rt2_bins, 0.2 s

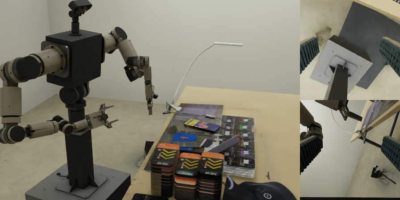R 315 -32 130, 32 95 0, 40 -14 -91, 76. L 450 142 97, 5 3 -100, 50 -87 0, 76. Base. Camera 1279 -1580 871, -41 85 -34, 90 43 0

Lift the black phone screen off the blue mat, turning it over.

0 128 128 128 128 128 128 0 128 128 128 128 128 128 0 136 127 127
